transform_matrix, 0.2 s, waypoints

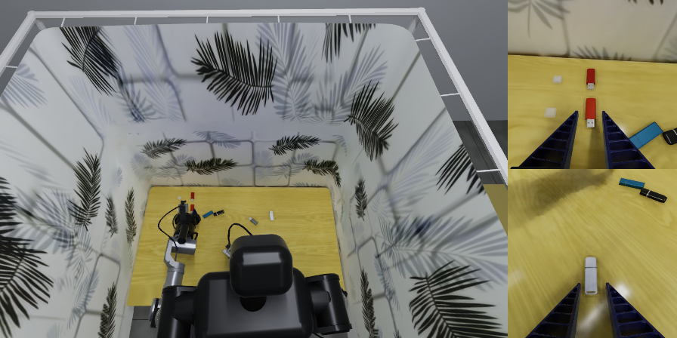R 267 84 33, 48 55 -68, 76 -65 1, 34. L 509 289 53, 86 0 -52, -1 -100 0, 34. Camera -82 0 1422, 51 -4 -86, -7 -100 0
right matrix: 0.437 0.764 0.476 0.267 0.525 -0.646 0.555 0.084 0.731 0.007 -0.683 0.033; gripper: 0.034
left matrix: 0.517 -0.006 0.856 0.509 -0.007 -1.000 -0.003 0.289 0.856 -0.004 -0.517 0.053; gripper: 0.034

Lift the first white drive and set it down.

right matrix: 0.435 0.764 0.476 0.269 0.527 -0.645 0.553 0.088 0.730 0.010 -0.683 0.027; gripper: 0.035
left matrix: 0.517 0.001 0.856 0.509 0.000 -1.000 0.001 0.290 0.856 -0.001 -0.517 0.053; gripper: 0.035
